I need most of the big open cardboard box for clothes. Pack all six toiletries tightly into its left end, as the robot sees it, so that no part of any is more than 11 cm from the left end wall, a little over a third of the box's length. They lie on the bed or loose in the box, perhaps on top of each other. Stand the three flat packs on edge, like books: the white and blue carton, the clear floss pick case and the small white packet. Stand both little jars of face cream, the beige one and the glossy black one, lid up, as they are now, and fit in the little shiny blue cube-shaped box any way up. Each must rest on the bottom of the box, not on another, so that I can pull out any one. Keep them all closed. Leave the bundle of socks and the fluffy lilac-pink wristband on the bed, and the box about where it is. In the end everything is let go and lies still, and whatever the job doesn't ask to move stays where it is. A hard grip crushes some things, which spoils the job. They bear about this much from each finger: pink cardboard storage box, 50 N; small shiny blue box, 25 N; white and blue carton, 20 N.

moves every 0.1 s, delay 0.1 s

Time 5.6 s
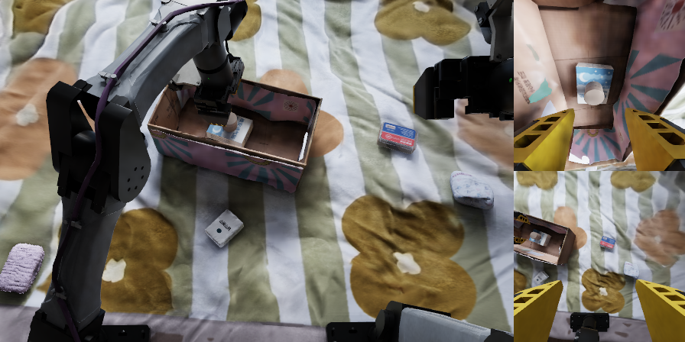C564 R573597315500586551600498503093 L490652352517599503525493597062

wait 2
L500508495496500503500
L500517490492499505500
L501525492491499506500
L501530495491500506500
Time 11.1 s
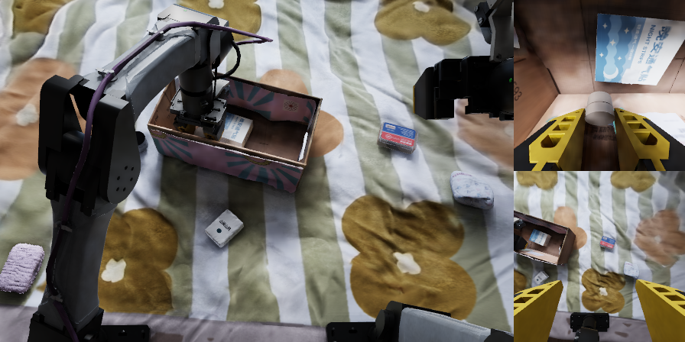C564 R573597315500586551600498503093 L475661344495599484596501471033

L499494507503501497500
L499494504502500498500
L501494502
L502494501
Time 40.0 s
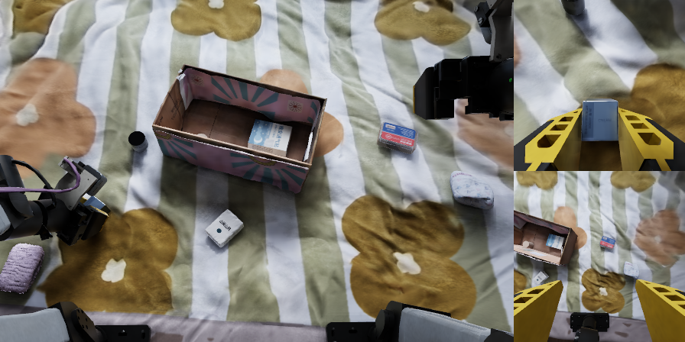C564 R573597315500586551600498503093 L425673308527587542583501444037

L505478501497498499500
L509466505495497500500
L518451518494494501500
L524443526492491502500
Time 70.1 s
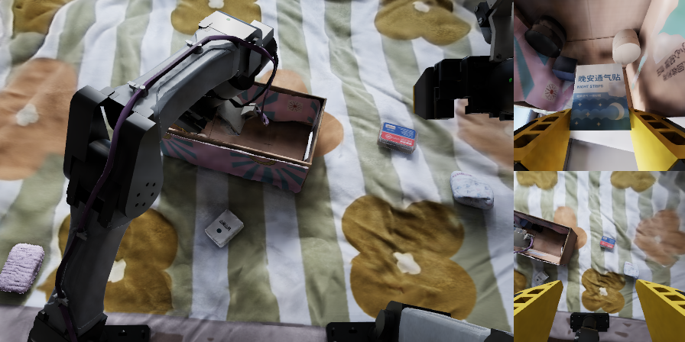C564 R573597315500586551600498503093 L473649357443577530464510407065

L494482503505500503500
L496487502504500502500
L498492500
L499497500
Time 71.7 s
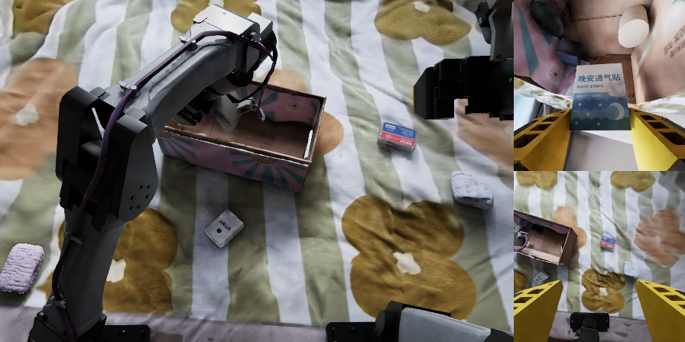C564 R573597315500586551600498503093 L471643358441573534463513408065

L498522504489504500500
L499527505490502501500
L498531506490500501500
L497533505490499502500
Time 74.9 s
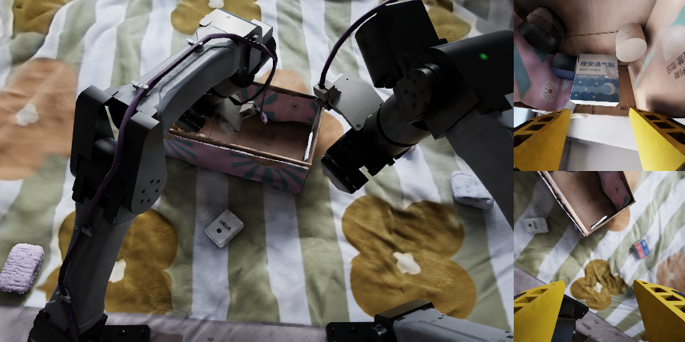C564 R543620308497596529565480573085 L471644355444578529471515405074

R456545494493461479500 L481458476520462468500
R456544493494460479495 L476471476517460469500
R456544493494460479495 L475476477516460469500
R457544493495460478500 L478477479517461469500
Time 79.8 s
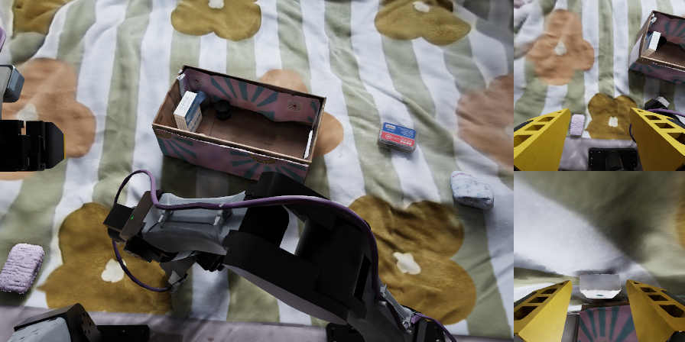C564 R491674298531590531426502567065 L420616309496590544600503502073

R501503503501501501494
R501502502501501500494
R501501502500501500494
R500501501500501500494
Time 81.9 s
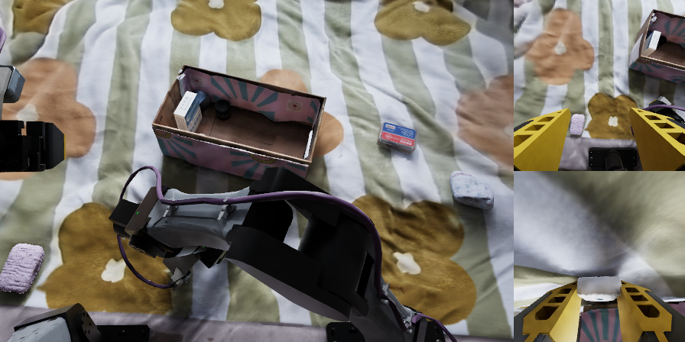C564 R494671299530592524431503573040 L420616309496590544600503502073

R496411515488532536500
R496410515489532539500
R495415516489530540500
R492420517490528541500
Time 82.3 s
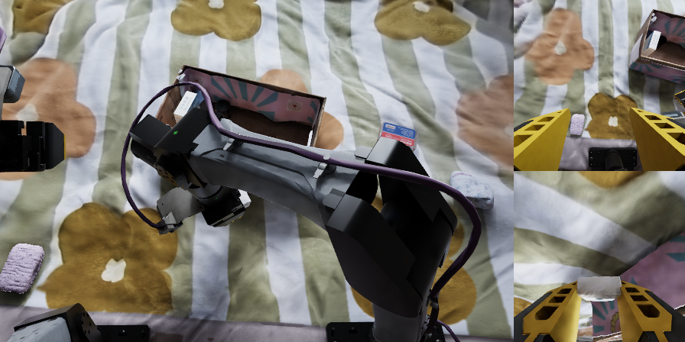C564 R495649309501599511461491592040 L420616309496590544600503502073

R485424526492526544500
R480426532495525546500
R474431542498523550500
R468433552502522553500
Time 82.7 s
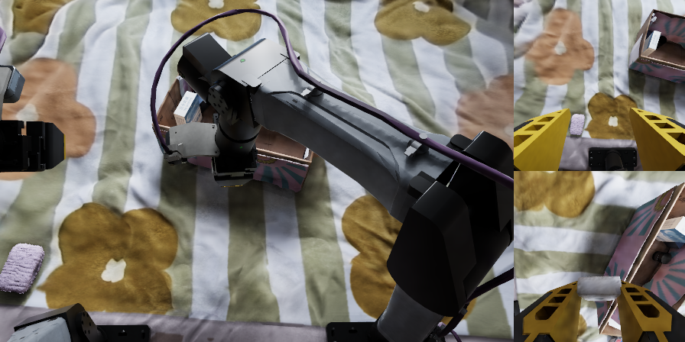C564 R496637319469595506494492599040 L420616309496590544600503502073

R464440558505518552500
R463446560508515550500
R464458556507510546500
R467470553506507541500
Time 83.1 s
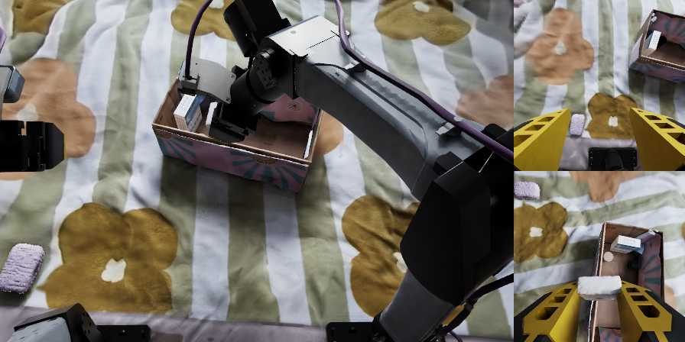C564 R490630336437575518520493598040 L420616309496590544600503502073

R469479553505504538500
R471485551505503535500
R475494545505501531500
R479500540506500527500
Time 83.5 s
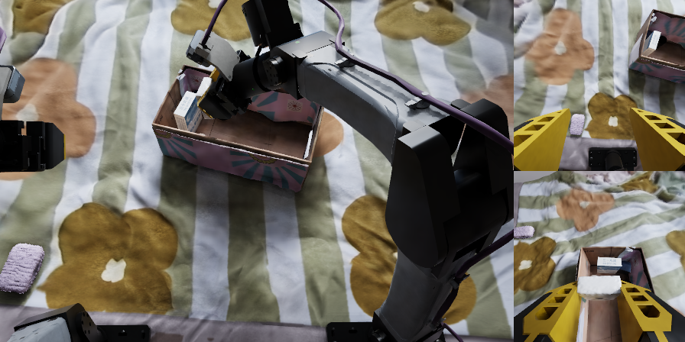C564 R484636350421557523529502596040 L420616309496590544600503502073

R484508527506499519500
R489514517507498513500
R492510507506497509500
R494506503505497507500
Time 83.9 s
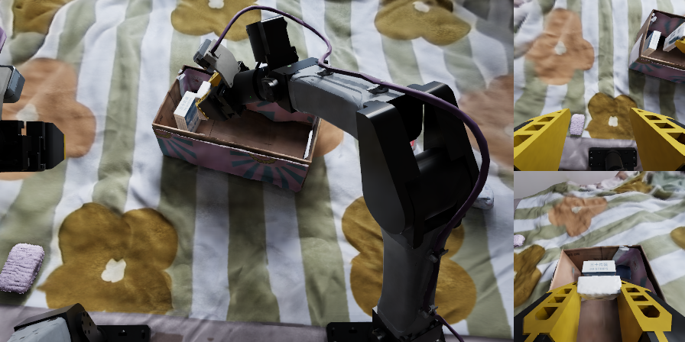C564 R482649355417551523531507595040 L420616309496590544600503502073

R494494503505497507500
R494485504506498507500
R493480505506498507500
R494480505506498507500
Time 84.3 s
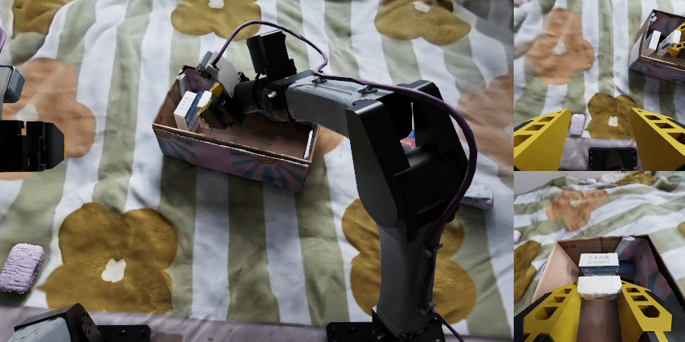C564 R482653355417551523531507595040 L420616309496590544600503502073

R494480504506497507500
R494480504505497507500
R495482503504498506500
R497486503504499504500
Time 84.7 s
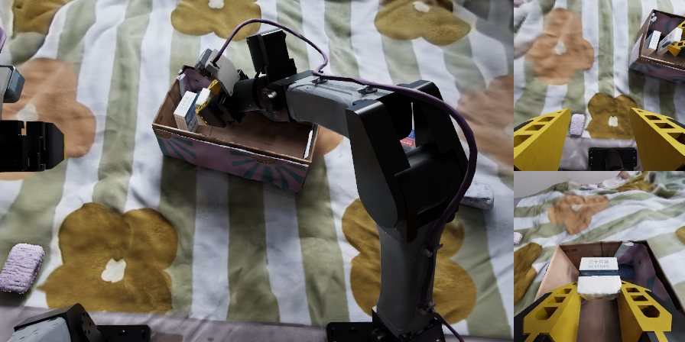C564 R481651356415547523529507595040 L420616309496590544600503502073

R498489502503499502500
R499492501
R500493501
R500494501
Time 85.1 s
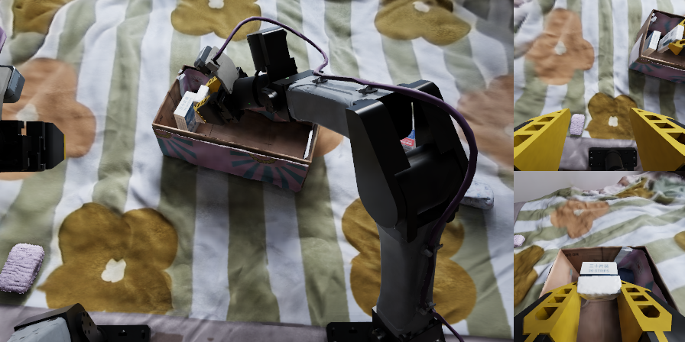C564 R480650356414545523528506596040 L420616309496590544600503502073

R500494501
R500494501
R500494501
R500494501
R500494501
R500494501
R500495501
R500495501
R500496501
hold
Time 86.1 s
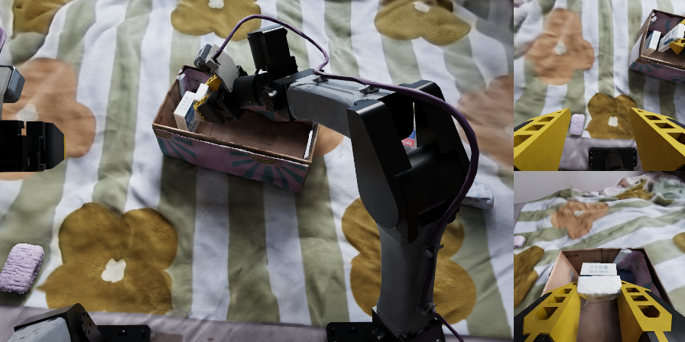C564 R480648356414545523528505596040 L420616309496590544600503502073

hold
hold
hold
hold
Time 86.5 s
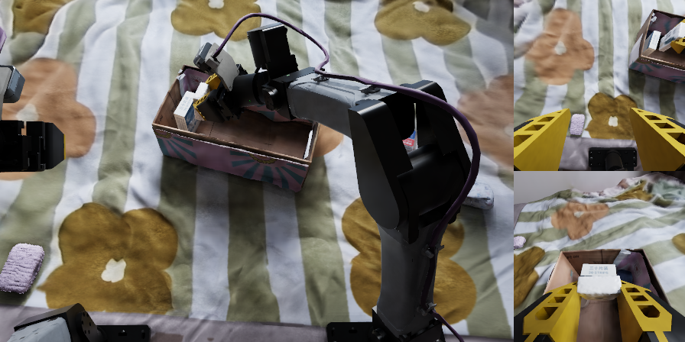C564 R480648356414545523528505596040 L420616309496590544600503502073

hold
R499507502
R499512504501501500500
R498518504
R497524504
R497531503
R497540502
R498549500497501498500
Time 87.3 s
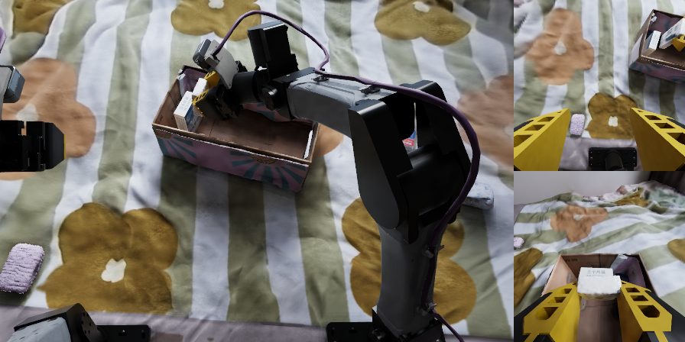C564 R479647358413542525528501596040 L420616309496590544600503502073

R498554498496501498500
R498554497495501497500
R498551497496501498500
R500547497496501498500
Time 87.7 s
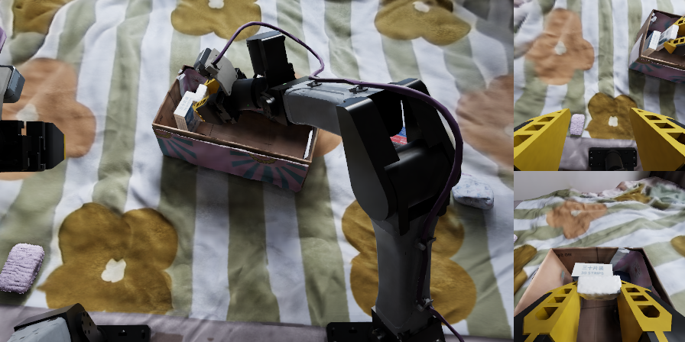C564 R479654359413542525528502596040 L420616309496590544600503502073

R500545495495501497500
R501540494495501497500
R501537494495501497500
R501535493495501498500
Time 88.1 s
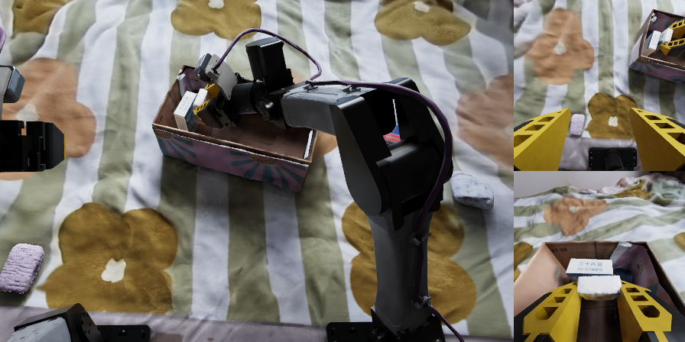C564 R478656359413542525528502596040 L420616309496590544600503502073

R501535493495501497500
R501535493495501497500
R501535493495501497500
R501531493495501498500
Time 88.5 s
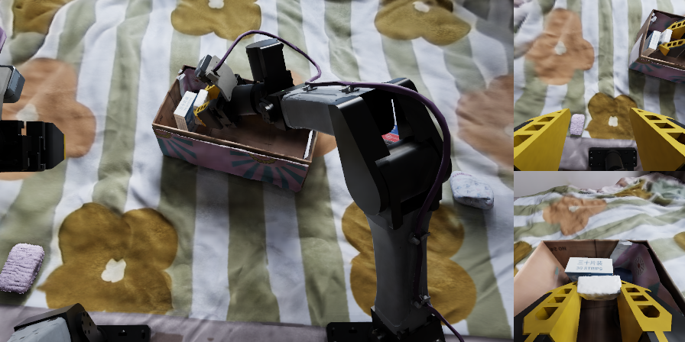C564 R479660359413543525529502596040 L420616309496590544600503502073

R499520495497501499500
R498505499
R497497501
R499498500
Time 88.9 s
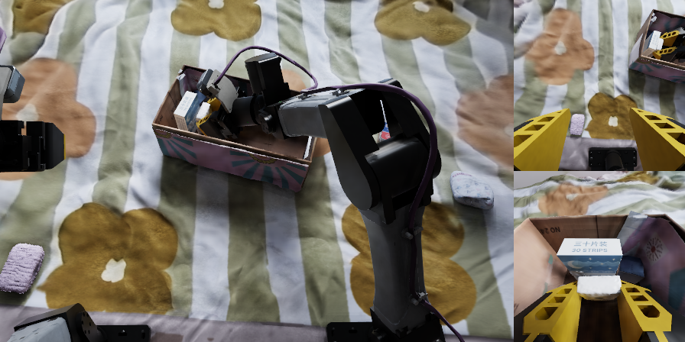C564 R479665357414545524529504596040 L420616309496590544600503502073

hold
hold
hold
R501499500499500500518
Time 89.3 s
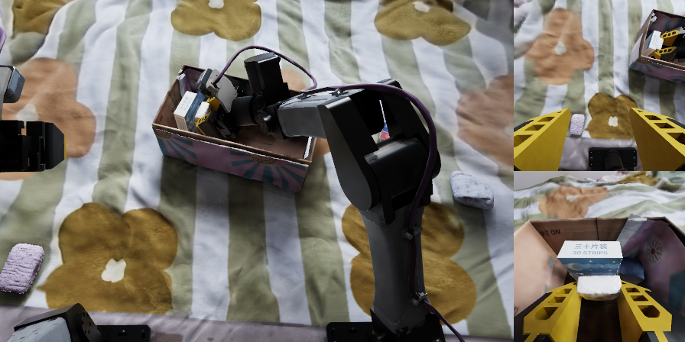C564 R479665357414545524529504596040 L420616309496590544600503502073

R501499500499500500518
R500499500499500499511
R501498500
R502488499
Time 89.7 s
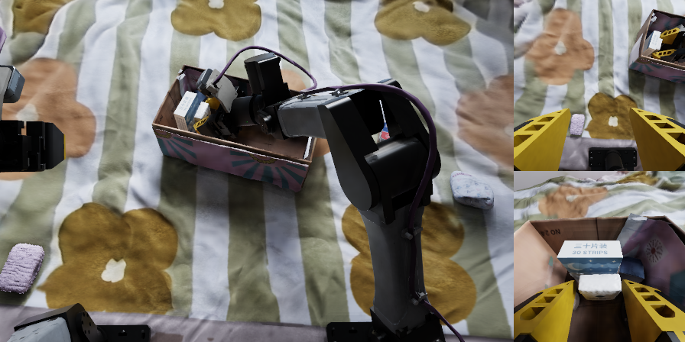C564 R479665357414545524529504596057 L420616309496590544600503502073

R504477498498499499500
R506458497498499499500
R507436498499500499500
R517427498500502494500
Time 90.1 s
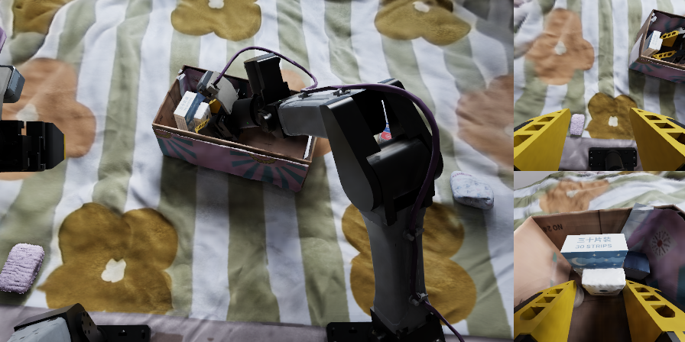C564 R480663355416549521530510595057 L420616309496590544600503502073

R528429498500506489500
R549452495498510479500
R565475492496513471500
R574489488494512466500
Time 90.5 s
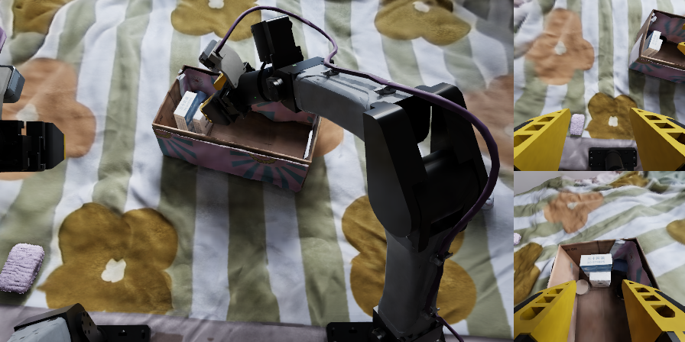C564 R490645355425560528539506592057 L420616309496590544600503502073

R577492486493511464500
R576487484493508465506
R575481483493506465506
R575478481492503465500
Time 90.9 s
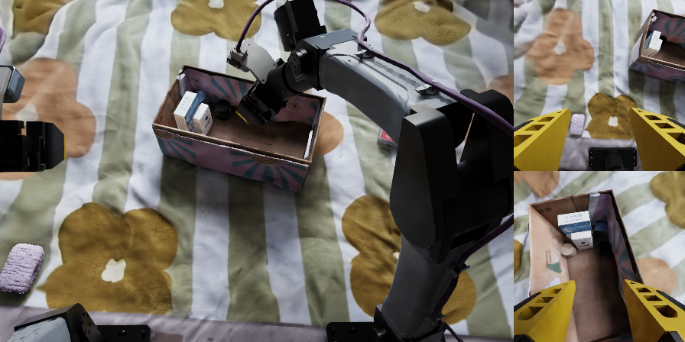C564 R511645353452583530550498587062 L420616309496590544600503502073

R575477480491501465500
R578479478488499464500
R580483476484498463500
R584491475480496461506
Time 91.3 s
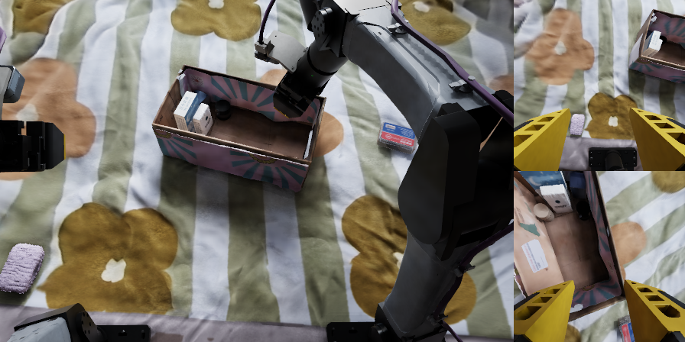C564 R531635353480594527551486585062 L420616309496590544600503502073

R588500473475495459506
R593508474471493458507
R597509477470491457505
R592518481472490461508
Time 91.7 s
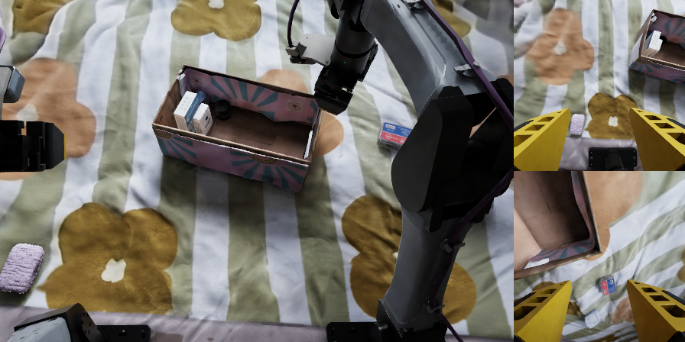C564 R555636354516598511544483588071 L420616309496590544600503502073

R586526484473489465506
R564532486476491475505
R545537487478493483500
R525533487481495491500
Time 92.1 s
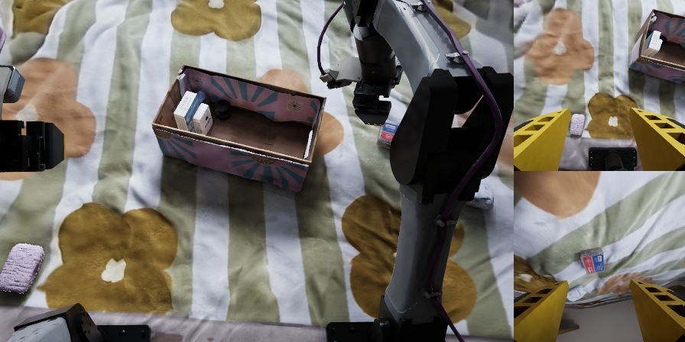C564 R576646353540591495537489592079 L420616309496590544600503502073

R512528488485497497500
R507515489489498498500
R505506490492498498500
R505501490493498498500
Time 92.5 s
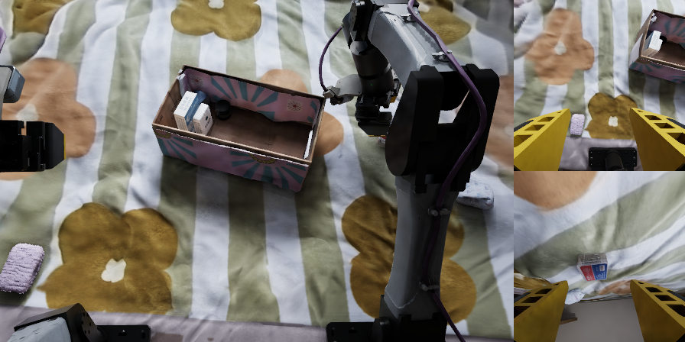C564 R577652353542590489536494593079 L420616309496590544600503502073

R505501490493498498500
R505501489493498498500
R505501489493498498500
R505501489493498498500
R505500490493498498500
R504500491494499499500
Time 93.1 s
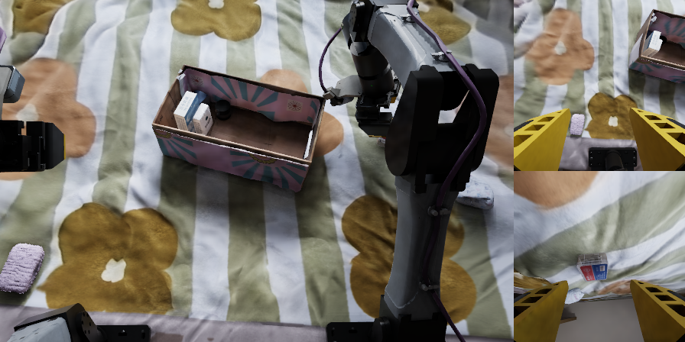C564 R577653353543589488534496594079 L420616309496590544600503502073

R503500493495499499500
R502500496
R501499498
hold
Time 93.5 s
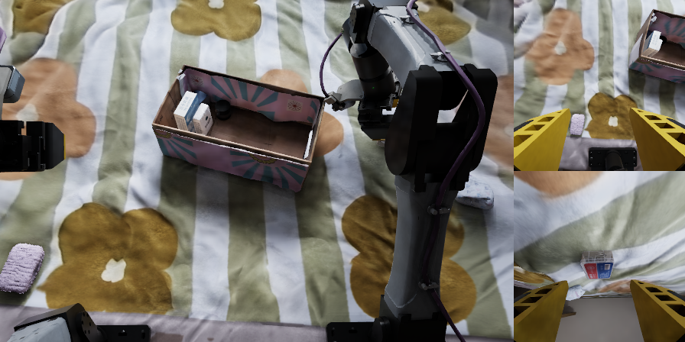C564 R578653351544588484533500594079 L420616309496590544600503502073

hold
hold
R506502498
R512504496501500499500
R511509496
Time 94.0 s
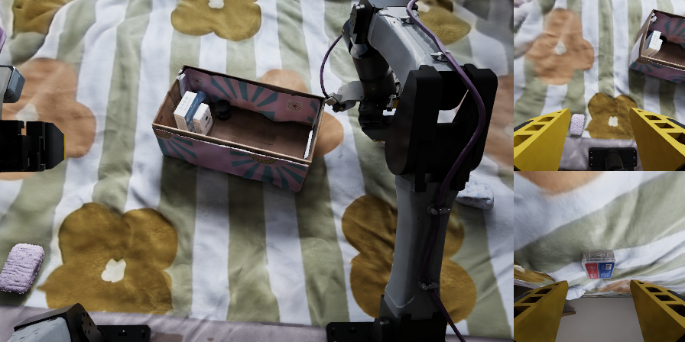C564 R580655349544588481534504594079 L420616309496590544600503502073

R508508502503500500500
R503509509505499501500
R502513510505499501500
R502518508504499501500
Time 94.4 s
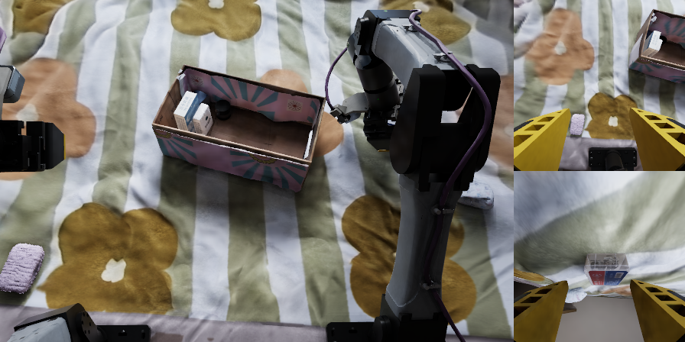C564 R582658347545587479534506594079 L420616309496590544600503502073

R503520507504500501500
R502515507504500501500
R500511507504500501500
R499507507504500500500
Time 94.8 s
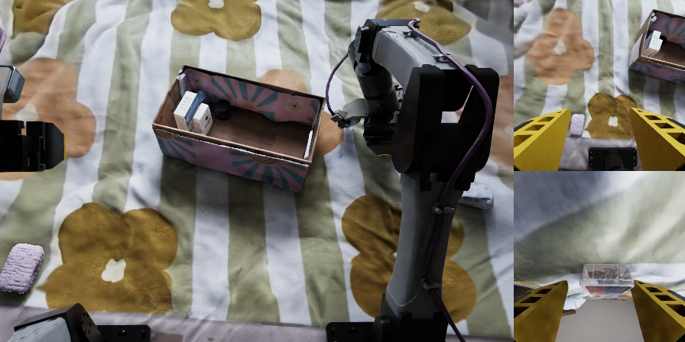C564 R583662347544587478534506594079 L420616309496590544600503502073

R499506507503500500500
R499505506503500500495
R499505506503500500495
R499504506503500500493
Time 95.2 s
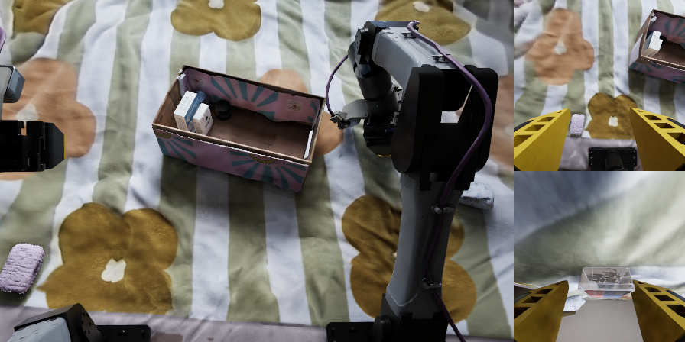C564 R583663347544587478534506594074 L420616309496590544600503502073

R499504506503500500493
R499504505503500500493
R499503504502500500493
R499502502501500500493
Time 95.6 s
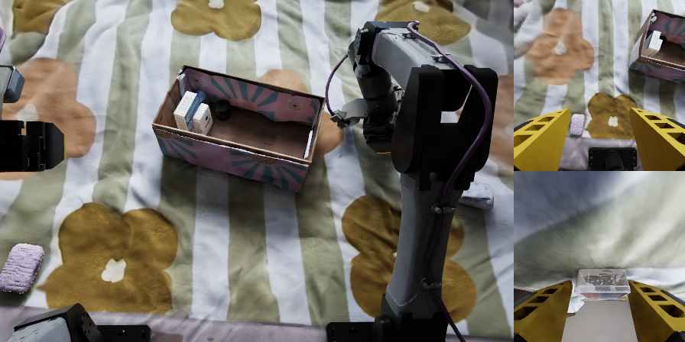C564 R583664348544587480534504594065 L420616309496590544600503502073

R499501501501500500493
R499500501500500500493
R499500500500500500493
R500499500500500500493
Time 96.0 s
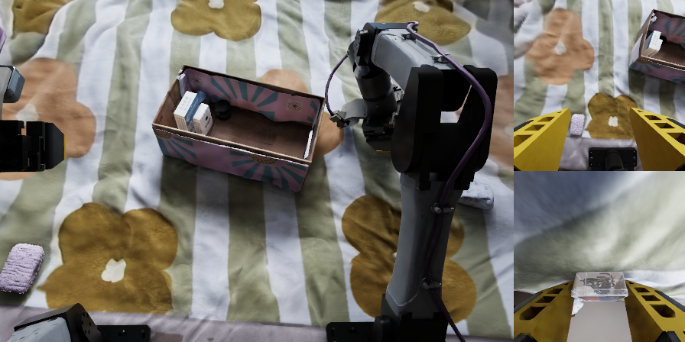C564 R583664348544587481534504594054 L420616309496590544600503502073

R500499500500500500493
R500499500500500501493
R500499500500500501495
R500494500501500500507
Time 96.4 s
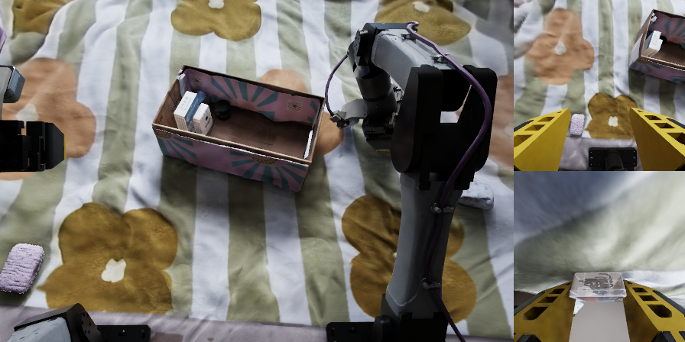C564 R583664348544587481534504594053 L420616309496590544600503502073

R499488500503500500500
R499476500505500499500
R500464500508500498500
R501447500512501498500
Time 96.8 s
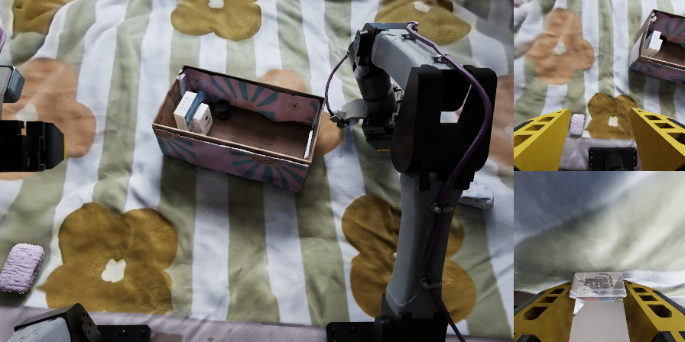C564 R583664348544587481534504594053 L420616309496590544600503502073

R501432500515501497500
R490423501519503502500
R479423498520505507500
R452431499522507520500
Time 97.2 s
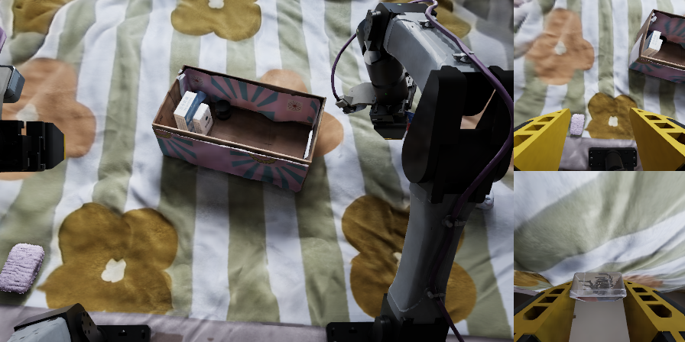C564 R583647348544589493534490593053 L420616309496590544600503502073

R428437503524509532500
R411442508525508541500
R403445511524507546500
R402450514524504549500
